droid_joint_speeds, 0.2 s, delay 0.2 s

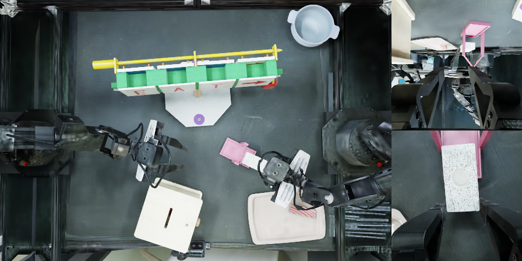R joints 36 -11 59 -53 38 107, -72 -201 53, 23 48 -85, 89 -45 -1, 36. L joints 2 0 51 32 -29 -21, -39 36 125, -24 -87 -43, 97 -25 -2, 34. Camera 4 -9 862, 4 1 -100, 0 -100 -1

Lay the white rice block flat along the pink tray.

[-0.12, 0.12, -0.07, -0.03, -0.07, 0.00, 1.00, 0.00, 0.00, 0.00, 0.00, 0.00, 0.00, 0.45]
